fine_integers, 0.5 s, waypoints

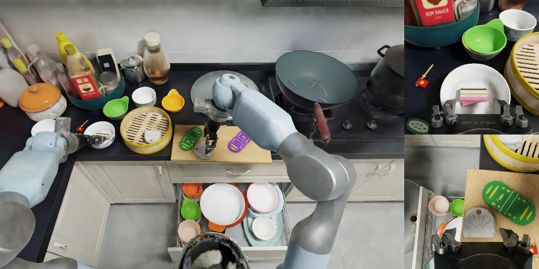R 525 4 81, -2 21 -98, 100 6 -1, 80. L 581 457 53, 65 -8 -76, -12 -99 0, 67. Camera 2 18 891, 58 0 -82, 0 -100 0
52523,369,8061,-20391,-21675,-2098,7963,58090,45684,5281,29021,-1705,10717,6656

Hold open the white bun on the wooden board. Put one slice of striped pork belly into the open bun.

52712,701,5008,-20966,-22118,-1297,7963,60369,45480,2837,29005,-1693,10806,6460
